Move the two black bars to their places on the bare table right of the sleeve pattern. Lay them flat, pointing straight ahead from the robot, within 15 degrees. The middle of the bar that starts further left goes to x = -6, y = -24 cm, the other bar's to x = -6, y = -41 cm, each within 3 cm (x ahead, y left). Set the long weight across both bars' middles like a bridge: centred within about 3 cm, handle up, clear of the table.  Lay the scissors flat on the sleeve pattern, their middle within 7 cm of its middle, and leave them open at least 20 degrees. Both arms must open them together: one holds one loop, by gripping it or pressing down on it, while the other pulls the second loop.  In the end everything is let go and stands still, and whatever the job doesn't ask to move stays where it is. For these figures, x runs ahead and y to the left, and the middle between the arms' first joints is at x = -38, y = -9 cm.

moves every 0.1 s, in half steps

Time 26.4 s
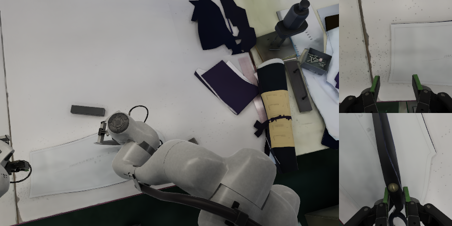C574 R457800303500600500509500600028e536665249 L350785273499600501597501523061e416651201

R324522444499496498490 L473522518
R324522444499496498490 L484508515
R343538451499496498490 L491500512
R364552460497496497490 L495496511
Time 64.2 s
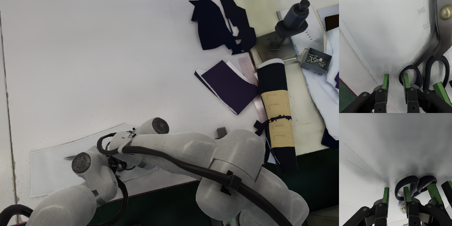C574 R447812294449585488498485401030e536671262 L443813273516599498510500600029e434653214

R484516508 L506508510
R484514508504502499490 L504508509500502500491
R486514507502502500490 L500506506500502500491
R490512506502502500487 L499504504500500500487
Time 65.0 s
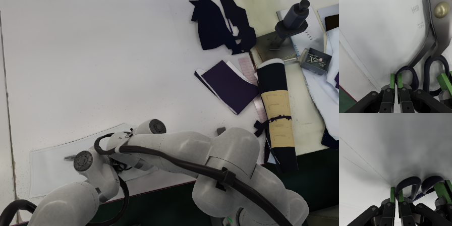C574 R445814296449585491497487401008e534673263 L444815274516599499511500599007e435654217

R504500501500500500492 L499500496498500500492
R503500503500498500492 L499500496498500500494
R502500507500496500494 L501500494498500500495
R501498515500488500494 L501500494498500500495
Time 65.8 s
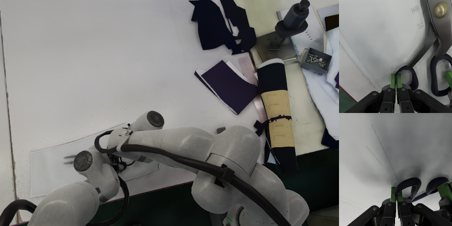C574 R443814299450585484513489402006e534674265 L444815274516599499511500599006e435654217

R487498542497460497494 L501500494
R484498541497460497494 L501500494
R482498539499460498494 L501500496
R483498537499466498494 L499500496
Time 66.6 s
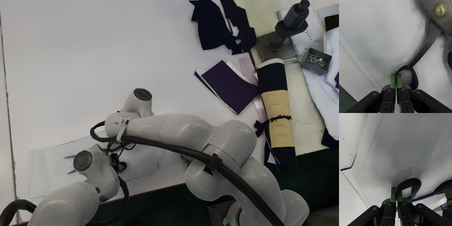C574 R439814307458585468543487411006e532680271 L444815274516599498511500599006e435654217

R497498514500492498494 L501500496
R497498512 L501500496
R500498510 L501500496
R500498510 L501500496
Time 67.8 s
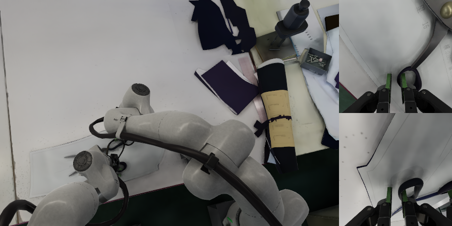C574 R439813310459585468545488411020e531681271 L444815273516599497511501599019e435654216

R507490487 L498482508
R513478491 L496468507
R523460498 L490446506
R534440502 L484426506
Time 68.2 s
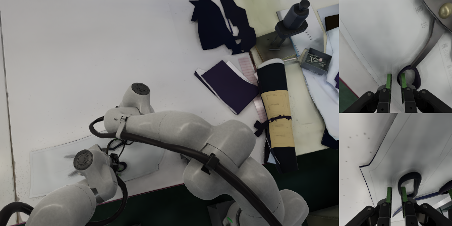C574 R439811312459586468544488411020e532680271 L444813273515599496511502599019e433653213

R552418505 L472406503
R568404500 L461392501
R574408494 L457396498507498498500
R573416487 L458404496507498498500
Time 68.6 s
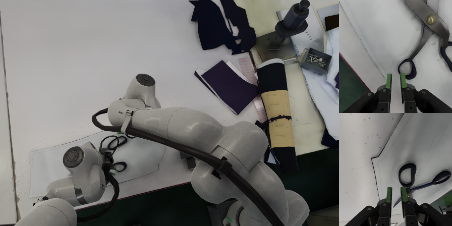C574 R445800316459586469544489411020e537675269 L439801273515599495511503599019e427650198

R561438478 L468426496506498500500
R550454473 L476444498
R536472472 L483464502
R528484472 L488478505
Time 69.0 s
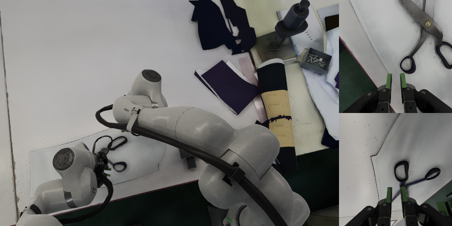C574 R450794317459586469544489411020e541670266 L437794271516599497511502599019e425650187

R521490472 L490486506
R520492476 L492490508
R518490478 L491490510
R518490478 L491490510
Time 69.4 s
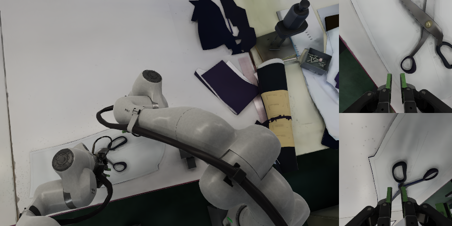C574 R451795315460586468544488411020e542670266 L436793271516599497511502599019e425650186

R515488481 L493490511
R510490486 L496492509
R504494491 L499494506
R499498496 L501498504
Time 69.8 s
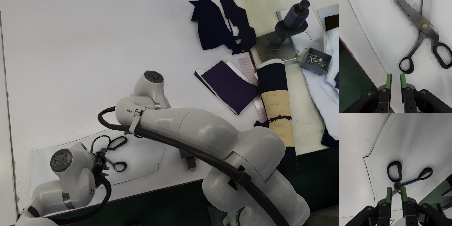C574 R453793313460586467545487411020e543668264 L435792272516599498510500599019e425650185

hold
R498504501
R497504503
R497504503
R497504503
R497504503
R497504503
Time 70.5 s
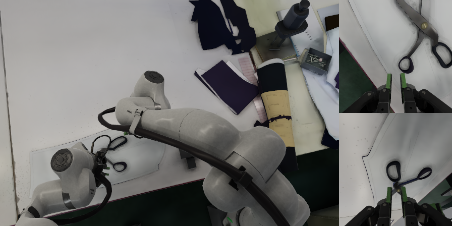C574 R453793313460585467545487412020e543668264 L435792272515599499511500599019e425650184

R497504503
R497504503
R497504503
R497502503
R495502503
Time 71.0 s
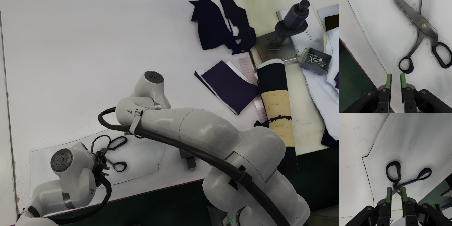C574 R453793313460585467545487412020e543668264 L435792272515599498511500599019e425650185

R495500503
R495500503
R495500503
R495500503
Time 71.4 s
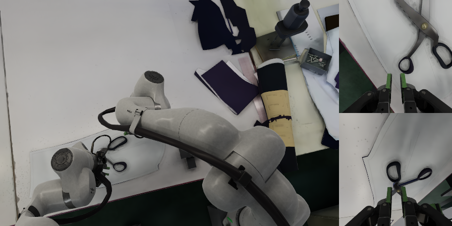C574 R453793313460585467545487412020e543668265 L435792272515599498511500599019e425650185

R498500501
hold
hold
hold
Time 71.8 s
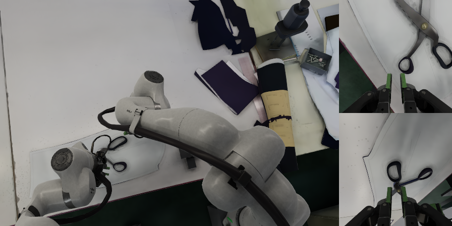C574 R452793313460585467545487412020e543668265 L435792272515599498511500599019e425650185

hold
hold
hold
hold
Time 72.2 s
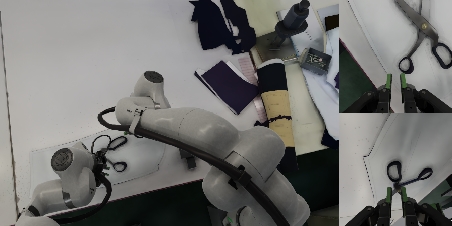C574 R452793313460585467545487412020e543668265 L435792272515599498511500599019e425650185

hold
hold
hold
hold
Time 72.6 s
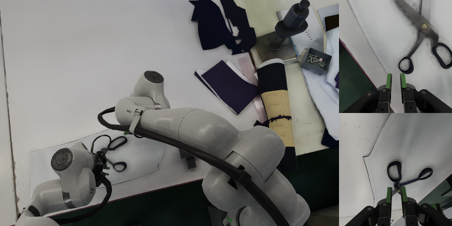C574 R452793313460585467545487412020e543668265 L435792272515599498511500599019e425650185

done
